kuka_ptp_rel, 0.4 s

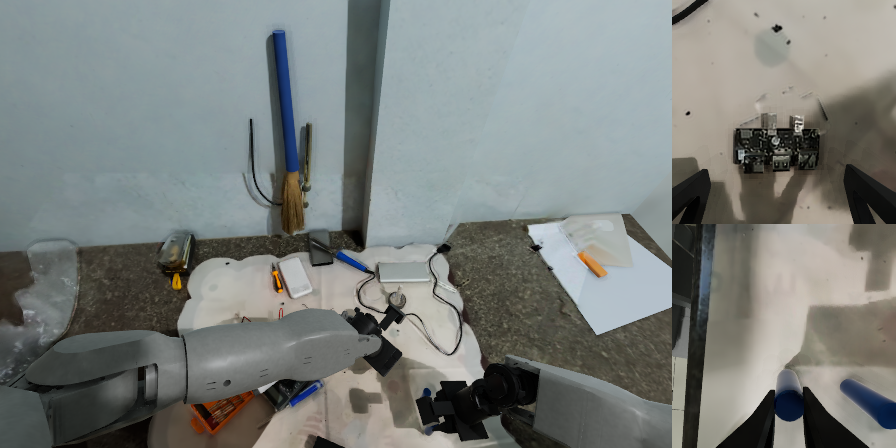R joints -29 -60 75 110 -3 -24 43, 334 -149 72, -7 42 -90, 99 16 0, 17. L joints 50 29 -94 -88 82 43 -28, 500 -40 40, 24 -24 -94, -72 -70 0, 82. Torso joints -186. Base. Camera 159 60 850, 69 0 -72, 0 -100 0

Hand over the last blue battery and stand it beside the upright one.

R: GRIP(3.9)
L: PTP_REL {A1 0.20, A2 -0.14, A3 0.17, A4 0.13, A5 -0.04, A6 -0.09, A7 0.02}
L: GRIP(83.9)
